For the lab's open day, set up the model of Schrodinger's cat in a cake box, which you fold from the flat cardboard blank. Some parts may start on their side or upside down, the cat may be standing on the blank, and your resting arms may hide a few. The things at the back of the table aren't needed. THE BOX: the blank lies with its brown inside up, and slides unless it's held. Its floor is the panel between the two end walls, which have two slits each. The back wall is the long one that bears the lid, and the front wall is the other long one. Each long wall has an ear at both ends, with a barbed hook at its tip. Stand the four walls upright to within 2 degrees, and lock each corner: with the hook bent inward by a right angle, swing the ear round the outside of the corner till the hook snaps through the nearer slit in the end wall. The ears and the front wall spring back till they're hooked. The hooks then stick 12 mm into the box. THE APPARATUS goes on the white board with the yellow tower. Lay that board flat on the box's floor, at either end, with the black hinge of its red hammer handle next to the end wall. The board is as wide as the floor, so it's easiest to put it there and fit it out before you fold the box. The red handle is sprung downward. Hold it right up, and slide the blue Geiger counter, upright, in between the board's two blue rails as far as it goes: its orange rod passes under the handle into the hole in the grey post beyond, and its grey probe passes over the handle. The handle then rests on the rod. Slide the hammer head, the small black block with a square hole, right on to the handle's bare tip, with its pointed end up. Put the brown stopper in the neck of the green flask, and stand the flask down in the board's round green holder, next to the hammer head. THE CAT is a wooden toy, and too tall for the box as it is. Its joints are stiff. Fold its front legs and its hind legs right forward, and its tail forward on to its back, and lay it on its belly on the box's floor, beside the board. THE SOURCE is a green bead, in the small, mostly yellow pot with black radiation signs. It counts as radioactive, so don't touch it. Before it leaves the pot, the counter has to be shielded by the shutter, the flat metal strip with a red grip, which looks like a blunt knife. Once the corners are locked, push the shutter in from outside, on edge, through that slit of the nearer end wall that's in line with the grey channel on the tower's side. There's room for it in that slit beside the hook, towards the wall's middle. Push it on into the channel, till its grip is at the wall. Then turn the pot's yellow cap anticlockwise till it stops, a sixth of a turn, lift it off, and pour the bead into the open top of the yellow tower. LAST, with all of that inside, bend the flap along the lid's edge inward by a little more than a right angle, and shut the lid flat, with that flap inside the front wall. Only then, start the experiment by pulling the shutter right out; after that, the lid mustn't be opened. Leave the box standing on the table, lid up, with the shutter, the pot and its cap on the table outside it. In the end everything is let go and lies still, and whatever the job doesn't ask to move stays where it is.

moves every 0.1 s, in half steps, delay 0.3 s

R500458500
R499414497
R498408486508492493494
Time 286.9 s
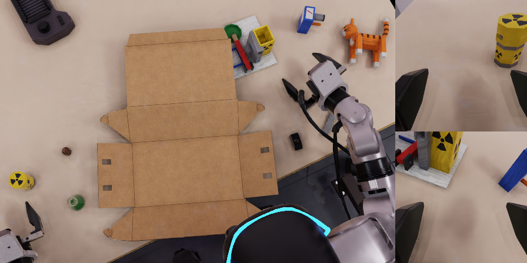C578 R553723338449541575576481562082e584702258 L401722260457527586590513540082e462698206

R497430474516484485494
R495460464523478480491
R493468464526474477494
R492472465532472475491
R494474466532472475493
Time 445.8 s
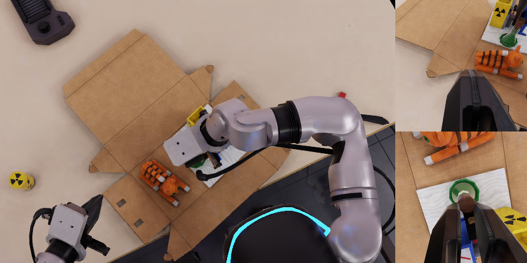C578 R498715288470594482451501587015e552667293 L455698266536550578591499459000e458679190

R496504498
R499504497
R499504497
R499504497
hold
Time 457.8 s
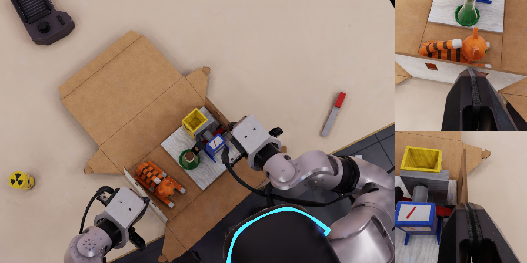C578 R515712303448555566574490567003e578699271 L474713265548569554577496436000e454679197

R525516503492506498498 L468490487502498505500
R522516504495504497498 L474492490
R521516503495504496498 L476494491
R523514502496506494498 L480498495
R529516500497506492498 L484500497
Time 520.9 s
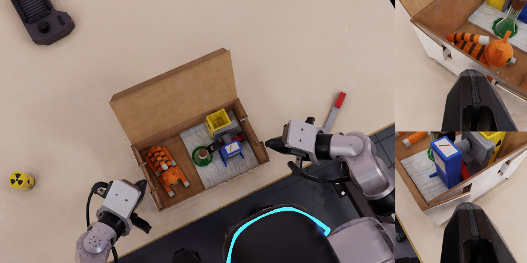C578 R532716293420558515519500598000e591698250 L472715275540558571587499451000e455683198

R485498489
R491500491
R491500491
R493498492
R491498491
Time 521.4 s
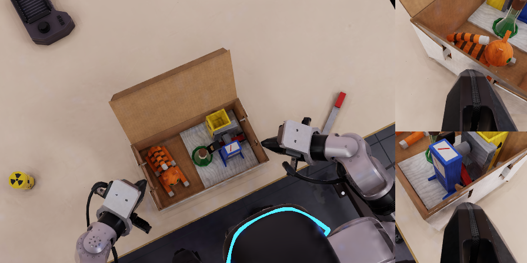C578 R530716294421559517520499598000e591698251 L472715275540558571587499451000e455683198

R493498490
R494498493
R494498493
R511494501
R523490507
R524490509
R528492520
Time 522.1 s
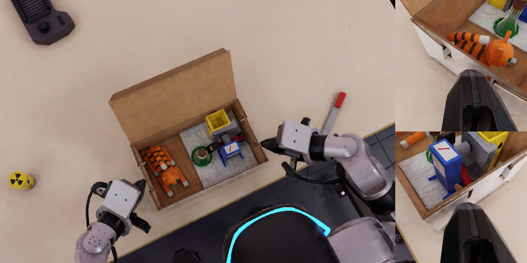C578 R530716293421559516519499598000e591698251 L472716275540558571588499452000e455683198

R528492520
R529492518
R525494516
R524494515
R524494515
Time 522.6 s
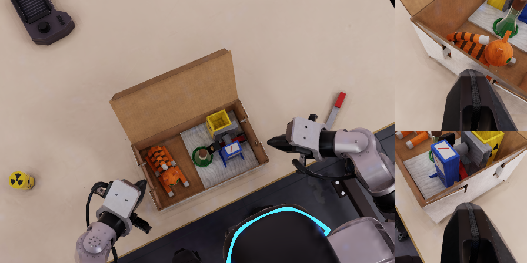C578 R534714294419557513516500599000e593696251 L472716275540558571587499451000e455683198

R524494515
R521496516
R516498514501506498500
R513500510
R511500510
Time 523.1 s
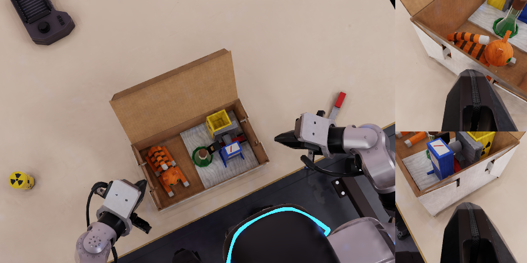C578 R537712295419557513516500599000e594695251 L472716275540558571587499451000e455683198

R509500509
R509502509
R509502509
R507502508
R506500505
R504502502
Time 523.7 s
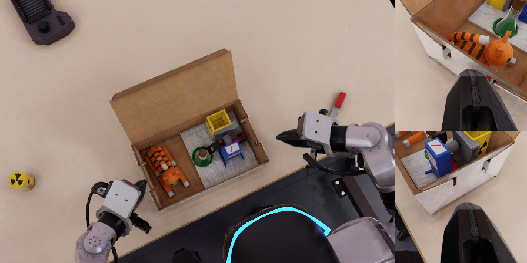C578 R538712296419557514517500599000e594694251 L472716275540558571587499451000e455683198

hold
hold
hold
R514502509504488491514
R525504518508476482508
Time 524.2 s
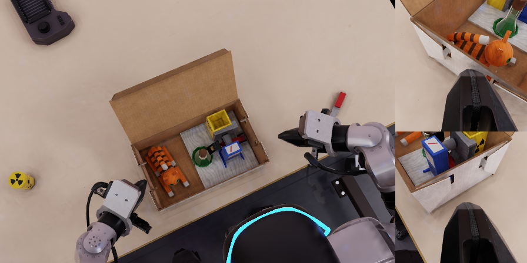C578 R539712297419557515518500598000e595694251 L472716275540558571587499451000e455683198

R534506522512468475508
R536508523512466475500
R538510522512466475509
R537510524512466475507
R538510522512466475510
R537508524513466473507e505450536
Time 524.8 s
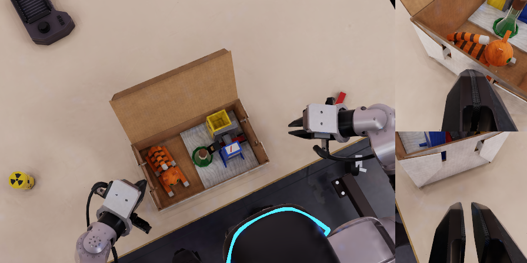C578 R545713301428569505499492600012e597688258 L472716275540558571587499451000e455683198

R540508523511466472510e504446535
R536506521509466476507
R534508522510466478510
R540508523512466475507
R544508525511466472509e488466530
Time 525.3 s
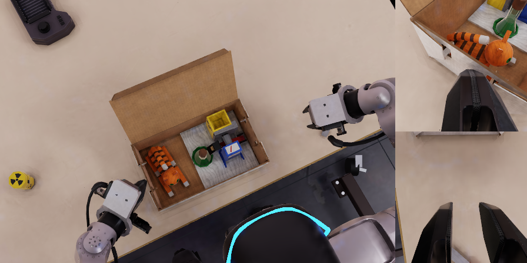C578 R554715306445583495470485594028e597679266 L472716275540558571587499451000e455683198

R544508525511468472506e488466530
R543510522511468472506
R539512520510468474500
R544508523512466470500
R542510524511466472500
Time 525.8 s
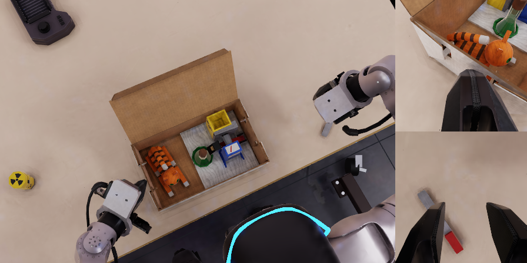C578 R561716312463593492444485582042e594673273 L472716275540558571587499451000e455683198

R529508514506478483500e488482516
R525508512505482485500e489478515
R524506511505482485500
R522504515505480485500
R517502510503488488500
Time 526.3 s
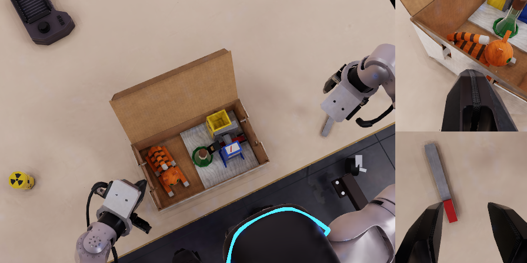C578 R569717317484598494425492566044e590672278 L472716275540558571587499451000e455683198

R512504508502490492500
R511502510503488493500e491484509
R510500511506486492500e490482511
R515502509504488491500
R518504508502490490500
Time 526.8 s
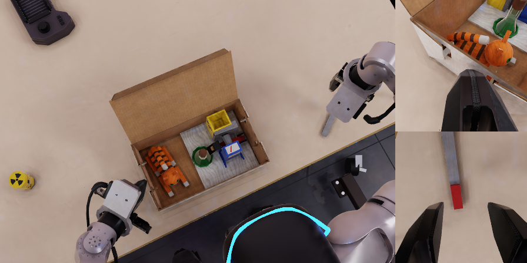C578 R573718319494600496417497556044e589670280 L472716275540558571587499451000e455683198

R513498510503492493500
R502500505501494498500
R498500504
R494498504e499490502
R494498504e499490502
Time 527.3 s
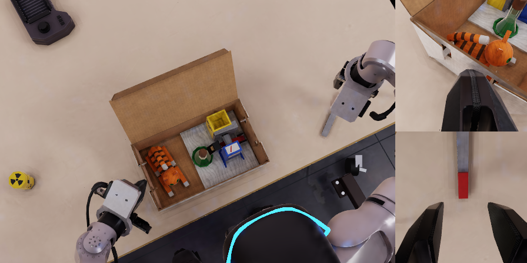C578 R577718321501600498413502549044e587669281 L472716275540558571587499451000e455683198

R496498500
hold
R498496504
R500496504
hold
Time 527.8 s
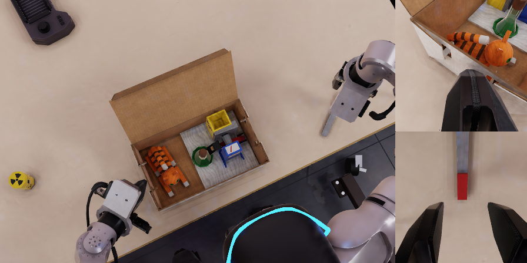C578 R576719321501600497412502547044e587668282 L472716275540558571587499451000e455683198

hold
hold
R502516501503498499500
R504530502503496499500
R511536501500496496500
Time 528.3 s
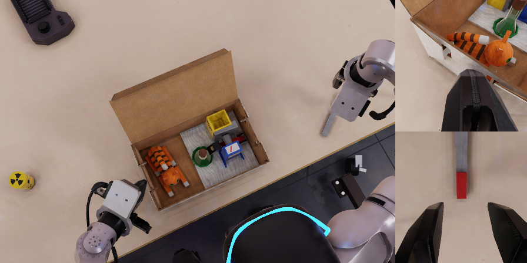C578 R576719321500600498412501548044e587668282 L472716275540558571587499451000e455683198

R504534500
R503532499
R501528498498496499500
R502524496
R502522496
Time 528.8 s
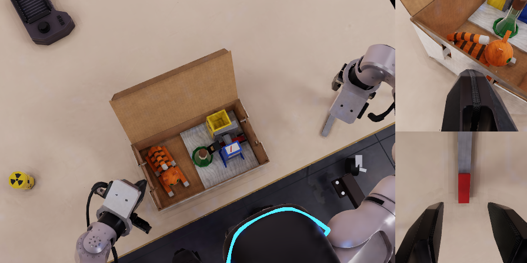C578 R577723322500600499412501547044e586670282 L472716275540558571587499451000e455683198

R500524496
R500524496
R498520495
R498516495
R498512495
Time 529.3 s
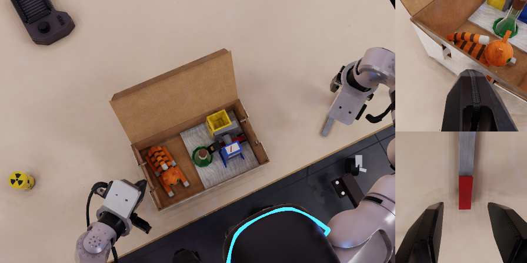C578 R577727322500600500411500546044e585671283 L472716275540558571587499451000e455683198

R498510495499498497460
R498508495499498497460
R499506497498498499470
R502502501498500499488
R501502498498498499488
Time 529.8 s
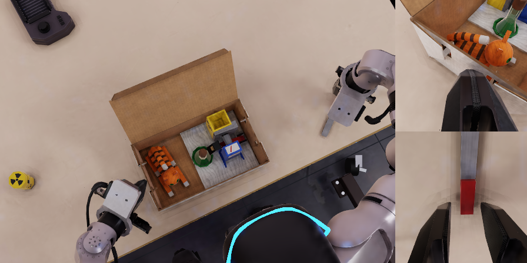C578 R577729322500600499411501546021e585672283 L472716275540558571587499451000e455683198

R497506496498498499488
R499504497
hold
hold
hold
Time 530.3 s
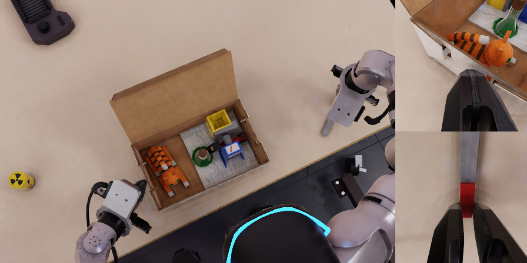C578 R577729322501600499411501546012e585672283 L472716275540558571587499451000e455683198

R497484496500506500490
R494464495500512500490
R486462491501526503490
R484466492503536504490
R481476489503542504490
R480476491503544504490
R482480492504546502490
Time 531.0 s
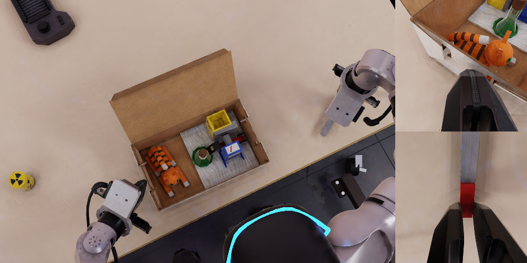C578 R577726320502600498416503554012e588670281 L472716275540558571587499451000e455683198

R483482490504546502490
R485484491504546502490
R485486491504546502490
R486488491504546502490
R487490490504546502490
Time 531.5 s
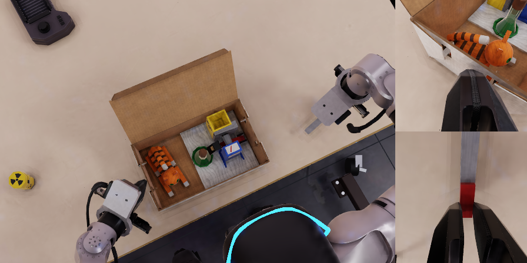C578 R573724316502600497437503578012e592667277 L472716275540558571587499451000e455683198

R489492490504546500490
R489492490504544500490
R489494490504546500490
R489498490504546500490
R489502490503546499490e495498506
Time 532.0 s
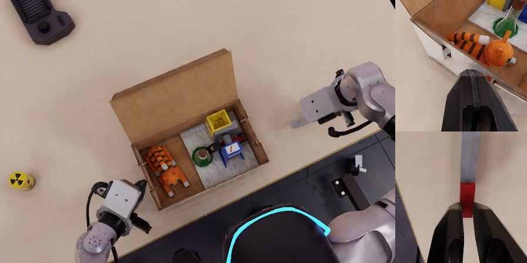C578 R570723313501600497466503594012e592665276 L472716275540558571587499451000e455683198

R485504489502544501490e491504509
R490512484500540500490
R493516486500534500490
R493512492502526501490
R496510500503516499490
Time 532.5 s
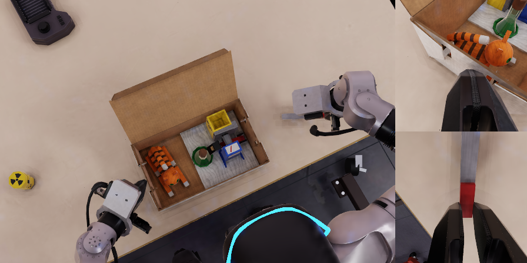C578 R567724310501600498498502600012e591666277 L472716275540558571587499451000e455683198

R498510504503508499490
R500512504
R502512505
R502506505
R501500507
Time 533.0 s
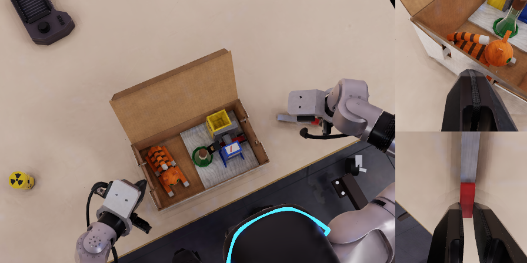C578 R565728308500600497512503599012e590669278 L472716275540558571587499451000e455683198

R501498507504500500516
R503498508504500500516
R502498505502500501512
R501496507
R499496506
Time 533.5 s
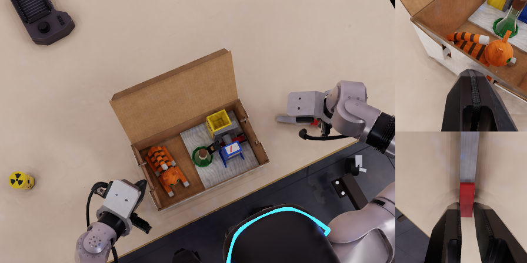C578 R565729307501600497513503599020e590670278 L472716275540558571587499451000e455683198

R500498504
hold
hold
hold
hold
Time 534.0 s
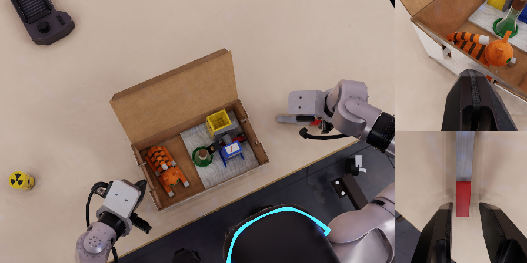C578 R566729308500600498513502599027e591670277 L472716275540558571587499451000e455683198

hold
R501498498502500514500
R499498497504500529500
R494494499506500538505
R484486510510498544505
R484486510510498544500
R484486510512498545500
R484488510510500544500
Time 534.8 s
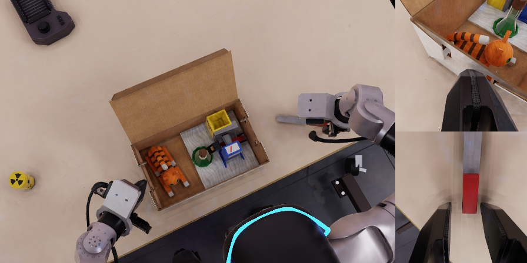C578 R567730306486599498513503599030e595669273 L472716275540558571587499451000e455683198

R485488508509500546500
R487488509510500544500
R489490506509500546500
R490494507508500539500
R496500505506500534500
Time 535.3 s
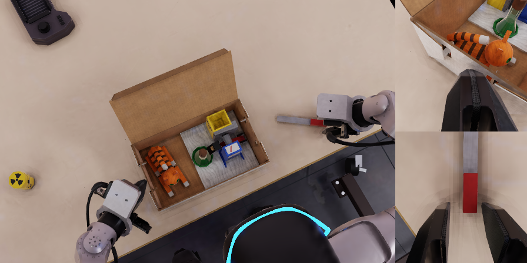C578 R566730307457590503512502599031e599667267 L472716275540558571587499451000e455683198

R496500503504500520500
R500498500502500510500
R501498498499500502468
R501498498499502502468
R501500498499502502483
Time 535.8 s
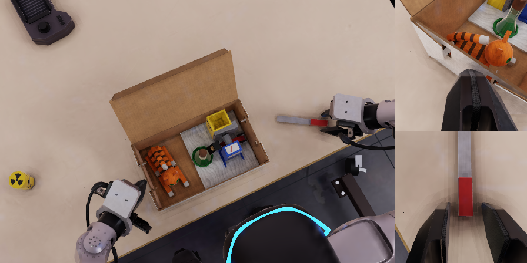C578 R565730308437577508512500599031e600673263 L472716275540558571587499451000e455683198

R500500500499502502488
R500500500497502501488
R498500499497502501488
hold
hold
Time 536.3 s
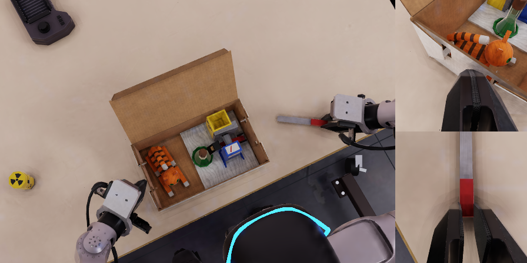C578 R565730308437577507511500599013e600673263 L472716275540558571587499451000e455683198

hold
hold
R500470500 L483486494
R500442500 L468474487500502500500
R491442505510496502490 L489460506499508502500
R481458513523494508490 L520450527501512503500
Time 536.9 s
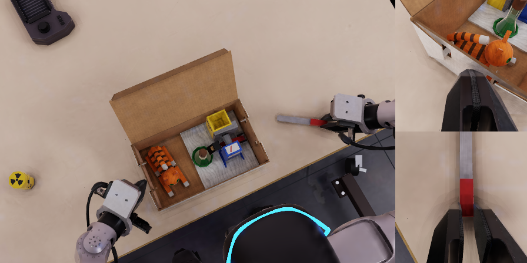C578 R566729307437577507513501599013e600672263 L472715275541558571587499451000e455682199

R482472516529492509490 L545450536497516501500
R483476517531490505490 L555470534494516499500
R486484516531490505490 L556482535492516498500
R488490512531490505490 L558490536489516499500
R492494507522494504490 L535502519489510499500
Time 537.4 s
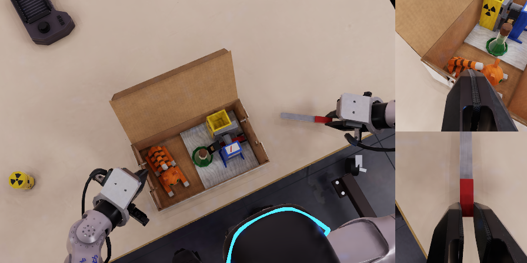C578 R565722308436576512511493599013e601666261 L475704280547556569582502443000e452679204

R490494507522494504490 L534514522489510499500
R489492508524492505490 L541514535493512501500
R489492508529492505490 L554508550496516503500
R489492508531492504490 L549528547493516506500
R489492508531492504490 L547542546493514506500
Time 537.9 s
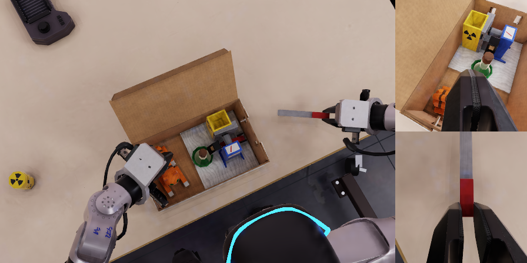C578 R563720310433571522506475597013e602667259 L488700287556556560574499432000e450680219

R488492507531490505490 L547546546496514505500
R491494505521492503490 L528530531498510504500
R493494506525492503490 L506514516
R490496507531490504490 L495502506
R485494508541488506490 L497496507
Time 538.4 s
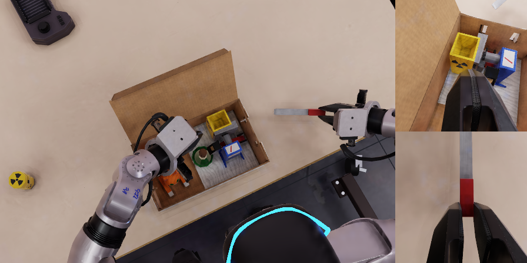C578 R561719311429563532502456590013e603671257 L501706297564558551564498423000e455684234

R486494507541488506490 L497496507
R487496505542488504490 L497494505
R487494505542486504490 L498496504
R485496504542486504490
R488496503542486504490
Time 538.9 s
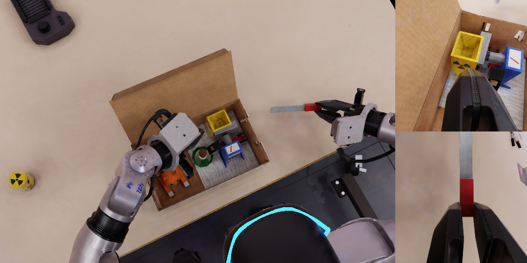C578 R559717314425550542499434575013e602677255 L501707299563559550563498423000e455685236

R488494503542486504490
R488492503542486504490
R486494502541488506490
R486496502540488505490
R486496502540486505490
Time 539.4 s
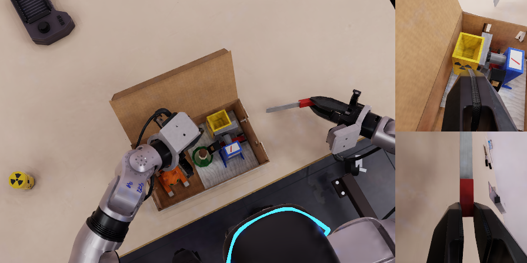C578 R556716316419532549496413550013e598686256 L501707299563559550563499422000e455684236

R488496503540486503490
R488500501540486503490
R487502499540486503490
R486508493526490501490
R485516491513494500490
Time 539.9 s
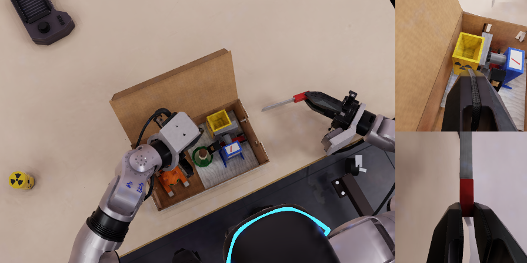C578 R553713319413511548498402519013e593692260 L501707299563559550563499422000e455684236

R482512492505496503490
R480510491505496503490
R479508493505496503490
R482506492505496503490
R487504494
